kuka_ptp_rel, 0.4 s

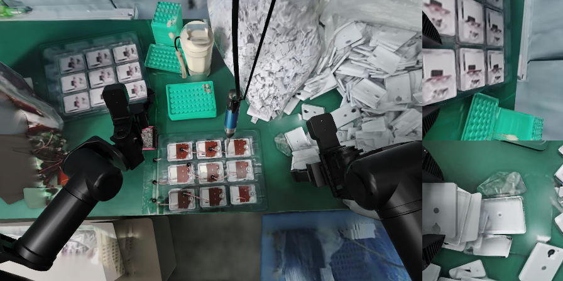R joints -93 -54 94 -71 -91 76 -1, 521 -404 27, 16 1 -99, 28 -96 4, 66. L joints -61 5 -57 -47 68 20 45, 751 83 23, 84 13 -53, 15 -99 0, 78. Camera 413 -138 755, 25 0 -97, 0 -100 0

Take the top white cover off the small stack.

R: PTP_REL {A1 -0.07, A2 -0.45, A3 -0.02, A4 -0.46, A5 -0.01, A6 -0.14, A7 0.04}
R: GRIP(77.3)
L: PTP_REL {A1 -0.99, A2 -2.30, A3 -0.34, A4 3.55, A5 -0.36, A6 -0.89, A7 -0.78}
L: GRIP(77.7)
